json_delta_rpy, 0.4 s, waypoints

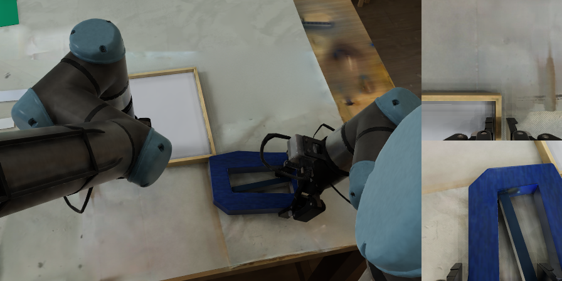R 421 -206 16, 1 43 -90, 100 -3 -1, 80. L 516 105 25, 0 0 -100, -15 99 0, 17. Camera 5 -12 872, 53 -6 -84, -4 -100 5

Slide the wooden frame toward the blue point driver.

{"right": {"position": {"x": -3.7, "y": -1.3, "z": 2.1}, "rotation": {"roll": -0.1, "pitch": 0.3, "yaw": -0.3}, "grip": 0.75}, "left": {"position": {"x": -0.2, "y": -0.6, "z": 0.0}, "rotation": {"roll": 0.4, "pitch": 0.1, "yaw": -0.2}}}
